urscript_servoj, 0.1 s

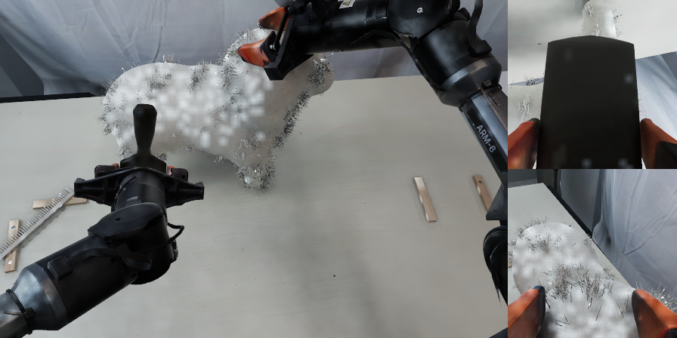R joints 11 99 -102 46 55 -59, 441 -82 376, 55 69 -47, 81 -58 10, 59. L joints -45 88 -62 55 56 107, 326 108 228, 79 13 -61, 2 97 23, 68. Camera 1 0 701, 55 -11 -83, -14 -99 3
servoj([0.1878, 1.7313, -1.7798, 0.8084, 0.9547, -1.0365]) # right
rq_move(105) # right
servoj([-0.7941, 1.5339, -1.0817, 0.9631, 0.9689, 1.8591]) # left
rq_move(81) # left

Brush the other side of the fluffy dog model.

servoj([0.1905, 1.7465, -1.7742, 0.7938, 0.9919, -1.0367]) # right
rq_move(103) # right
servoj([-0.7319, 1.4423, -1.0556, 0.8891, 0.9416, 2.0153]) # left
rq_move(184) # left
